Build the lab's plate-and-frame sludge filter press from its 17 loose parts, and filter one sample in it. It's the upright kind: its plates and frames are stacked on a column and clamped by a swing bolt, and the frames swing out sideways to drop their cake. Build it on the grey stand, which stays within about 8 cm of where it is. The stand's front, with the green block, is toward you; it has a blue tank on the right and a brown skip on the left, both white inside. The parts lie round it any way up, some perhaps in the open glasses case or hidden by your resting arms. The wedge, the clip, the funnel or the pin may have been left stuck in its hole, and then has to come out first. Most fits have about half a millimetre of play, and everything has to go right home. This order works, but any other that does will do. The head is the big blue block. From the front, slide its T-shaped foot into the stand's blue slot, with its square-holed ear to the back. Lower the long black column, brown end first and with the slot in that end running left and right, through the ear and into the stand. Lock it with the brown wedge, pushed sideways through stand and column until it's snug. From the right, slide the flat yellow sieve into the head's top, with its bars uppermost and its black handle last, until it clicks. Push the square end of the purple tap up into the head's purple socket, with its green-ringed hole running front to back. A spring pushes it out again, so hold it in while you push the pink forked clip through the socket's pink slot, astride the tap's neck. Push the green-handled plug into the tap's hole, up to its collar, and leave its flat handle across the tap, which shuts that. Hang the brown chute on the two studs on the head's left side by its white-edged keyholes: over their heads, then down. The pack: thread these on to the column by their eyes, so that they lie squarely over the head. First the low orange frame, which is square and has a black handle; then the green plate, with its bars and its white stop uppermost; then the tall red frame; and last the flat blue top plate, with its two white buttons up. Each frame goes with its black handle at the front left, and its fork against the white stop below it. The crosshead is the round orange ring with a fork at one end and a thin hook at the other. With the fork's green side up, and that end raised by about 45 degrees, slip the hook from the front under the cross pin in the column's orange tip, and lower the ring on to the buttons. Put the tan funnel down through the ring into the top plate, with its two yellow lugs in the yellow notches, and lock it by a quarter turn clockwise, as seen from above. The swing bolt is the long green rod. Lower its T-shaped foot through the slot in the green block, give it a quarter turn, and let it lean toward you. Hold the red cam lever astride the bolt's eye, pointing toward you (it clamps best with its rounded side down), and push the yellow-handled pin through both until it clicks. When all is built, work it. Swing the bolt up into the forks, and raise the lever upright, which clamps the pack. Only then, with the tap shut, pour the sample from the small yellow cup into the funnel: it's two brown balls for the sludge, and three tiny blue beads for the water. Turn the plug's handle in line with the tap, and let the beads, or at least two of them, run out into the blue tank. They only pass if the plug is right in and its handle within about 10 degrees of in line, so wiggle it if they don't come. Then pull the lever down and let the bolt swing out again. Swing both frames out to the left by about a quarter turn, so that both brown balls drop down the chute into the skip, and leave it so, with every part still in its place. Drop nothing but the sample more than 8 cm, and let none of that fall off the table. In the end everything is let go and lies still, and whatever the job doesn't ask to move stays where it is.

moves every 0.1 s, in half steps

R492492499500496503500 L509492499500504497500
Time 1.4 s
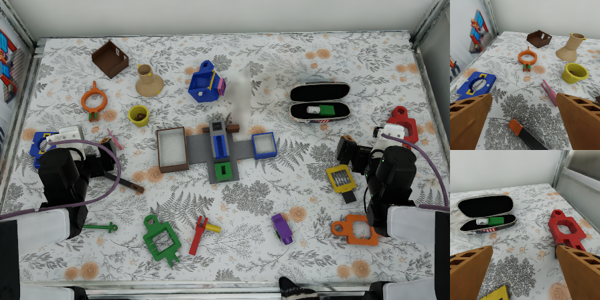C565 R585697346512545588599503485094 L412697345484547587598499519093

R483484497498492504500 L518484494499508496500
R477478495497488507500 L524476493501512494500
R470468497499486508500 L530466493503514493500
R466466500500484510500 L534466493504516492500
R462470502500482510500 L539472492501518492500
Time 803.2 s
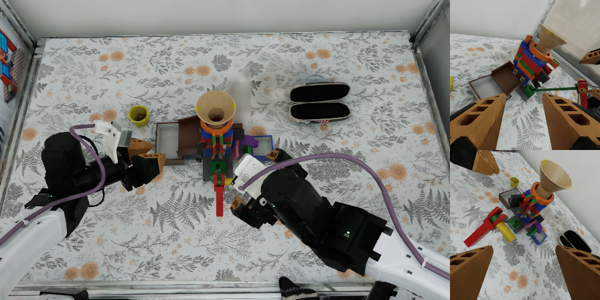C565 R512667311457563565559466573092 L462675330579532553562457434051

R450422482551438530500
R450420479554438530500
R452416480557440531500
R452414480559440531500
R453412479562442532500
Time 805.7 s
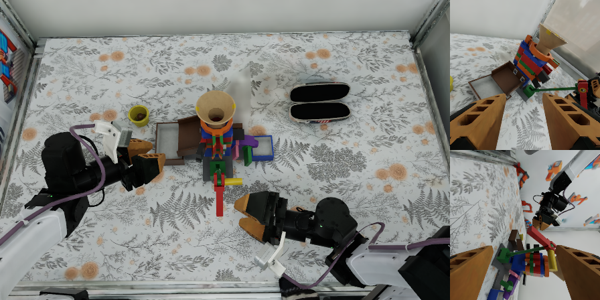C565 R504683297404515525488401511092 L462675330579532553562457434051

R484424477560474529500
R488416479553478529500
R490414480547480528500
R492412481541482527500
R494418482536484526500
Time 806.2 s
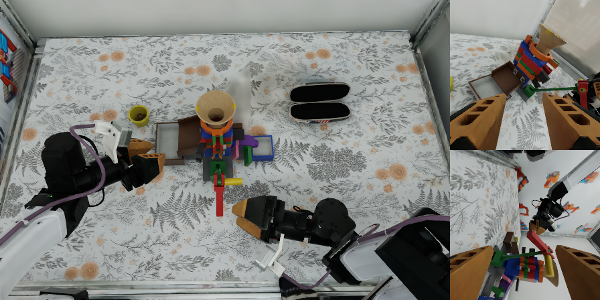C565 R503682297403511521489401500092 L462675330579532553562457434051

R494422485532484524500
R494424485532486524500
R495430486528488522500
R495436489527490520500
R497444492522492517500
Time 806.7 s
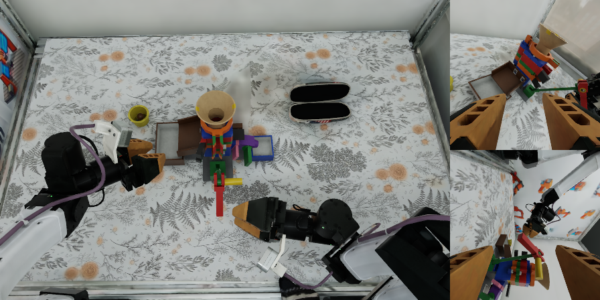C565 R502678295401504516495400493092 L462675330579532553562457434051

R498454497518496514500
R499466498513500511500
R500480500509502506500
R501492502
hold
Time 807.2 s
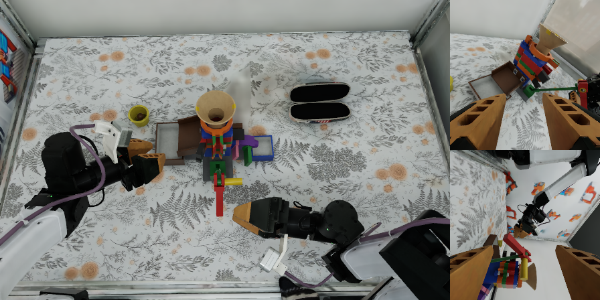C565 R502672295401498515500401486092 L462675330579532553562457434051

hold
R500504503
R500506503
R500506500
R500506500
R501506502
R501506502
R501504502
R500504500
R485504503
R472504505496500498500
R470504507
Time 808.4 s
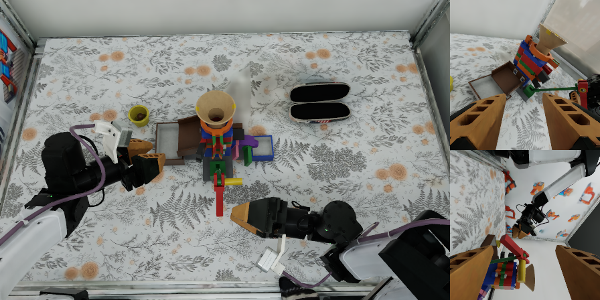C565 R501671295401496515501401484092 L462675330579532553562457434051

R470508509493500497500
R474518511492500496500
R473520510491500494500
R474518509491500494500
R475514506492500496500
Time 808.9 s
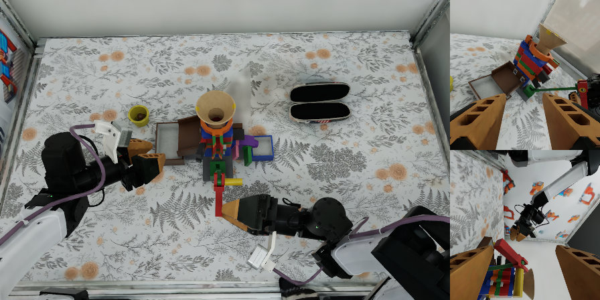C565 R496670296401496514502401484092 L462675330579532553562457434051

R475516506492500496500
R476518507494500495500
R480518507494500495500
R485516506494502495460
R488518504494500495460
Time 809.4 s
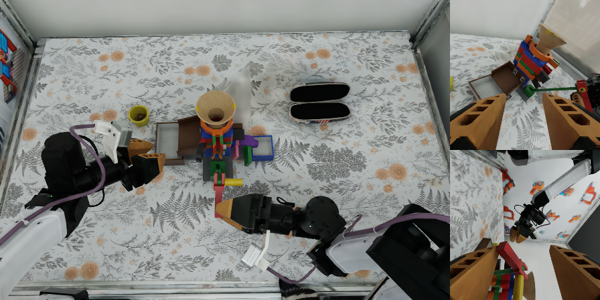C565 R494670296401496515502401484064 L462675330579532553562457434051

R491518504494500495460
R492516503494500495460
R492516503494500495462
R492516503495500496481
R493506500499498498494
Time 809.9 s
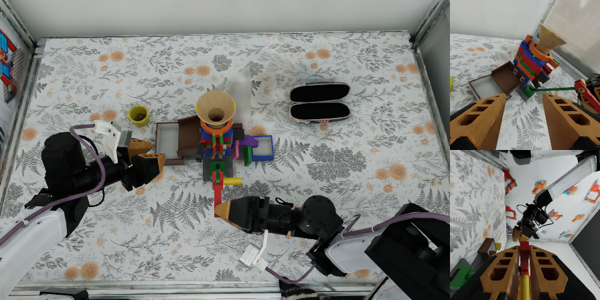C565 R493672297401498515500401486012 L462675330579532553562457434051

R494504499499498498495
R499504498497500500495
R500504497
R502504499
hold
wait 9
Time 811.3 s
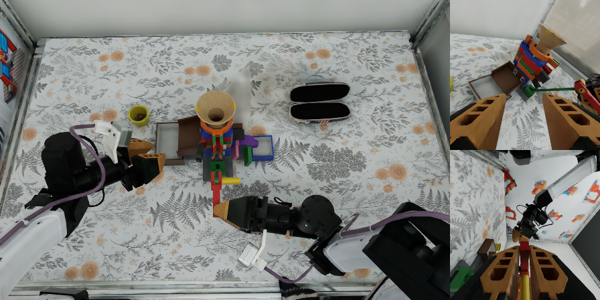C565 R492672297401498515500401486012 L462675330579532553562457434051

hold
R502500503497498500490
R503496508497496500490
R503490515494496499490
R502482523490496500490
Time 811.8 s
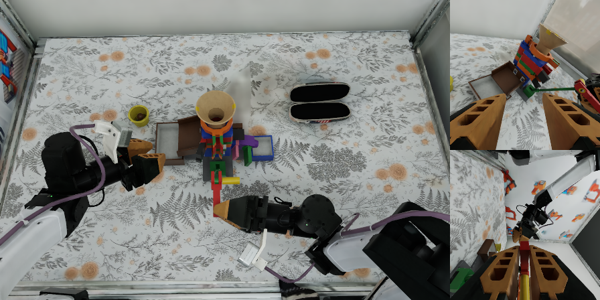C565 R493672297401498515501401487012 L462675330579532553562457434051

R503476535486496498490
R504472544483498497490
R504474544480498497490
R502480538482496496490
R503486528485496496490
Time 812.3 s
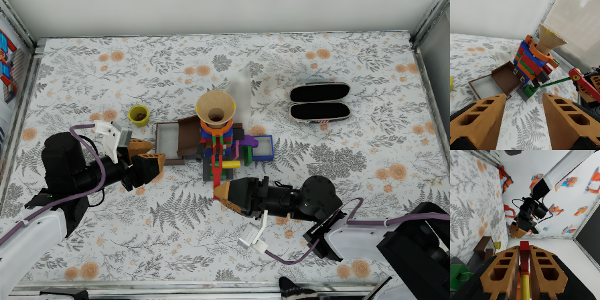C565 R493667305401498515501400495012 L462675330579532553562457434051

R502490523488496497490
R502490520488496497490
R503492522489496495490
R503492522489496495490
R503492522489496495490
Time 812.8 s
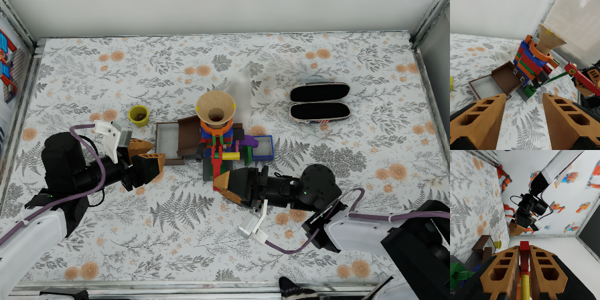C565 R493666308401499515501400499012 L462675330579532553562457434051

R502492520489496495490
R502494516490496497490
R503496510493496497490
R503498505495496496490
R503498505495498496490
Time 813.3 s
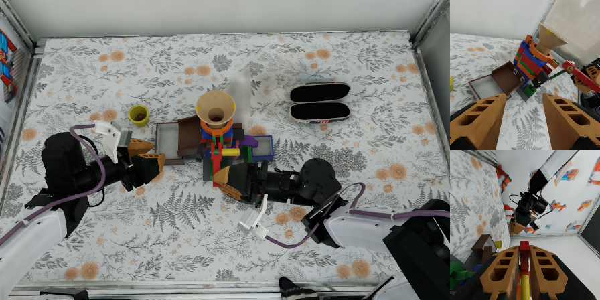C565 R493665310401499515501400502012 L462675330579532553562457434051

R502498506
R503498505
R502500503
hold
hold
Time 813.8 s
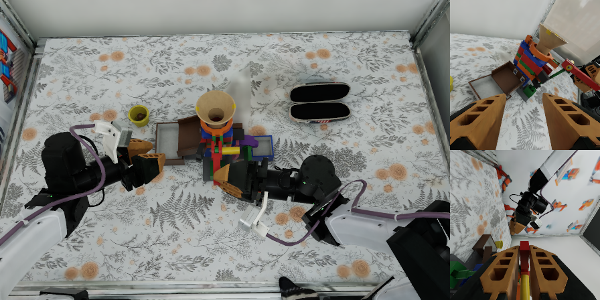C565 R493665311401501514500400504012 L462675330579532553562457434051

hold
hold
hold
R501498509498500501490
R500496514496502501490
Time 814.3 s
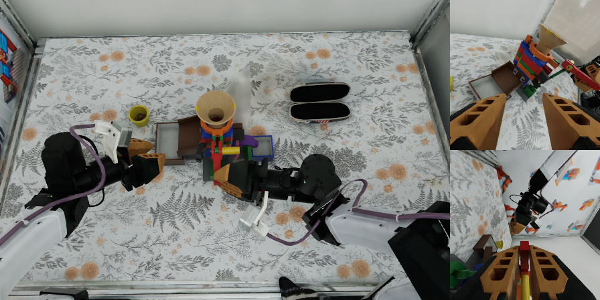C565 R493664311401501514500400504012 L462675330579532553562457434051

R499494523491502501490
R497492527486500500490
R498492528483500500490
R497492527480498500490
R496496515486498500490
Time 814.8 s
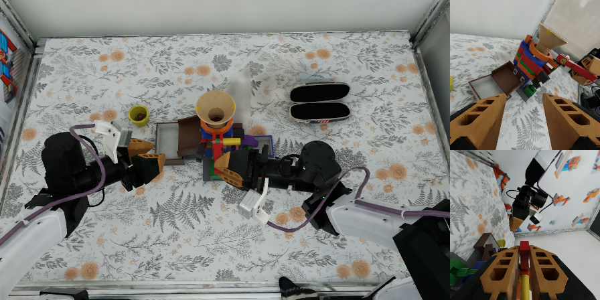C565 R493662316401503515499401514012 L462675330579532553562457434051

R496494515481498501490
R496492518478500501490
R498488521470500499490
R498486521466500500490
R499490513473500500490
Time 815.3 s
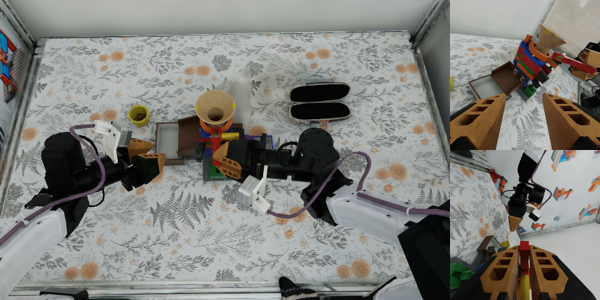C565 R493660320401505513499404530012 L462675330579532553562457434051

R501494504483500500490
R501498504491502501490
hold
hold
hold
